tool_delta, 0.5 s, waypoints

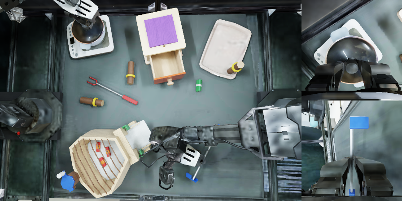R 161 648 -159, 72 50 -48, -50 85 15, 5. L -247 584 325, 2 100 0, 87 -1 -50, 24. Camera 702, -3 100 9, 100 3 0

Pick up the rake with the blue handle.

R503512502502501497495 L499497502501499500476
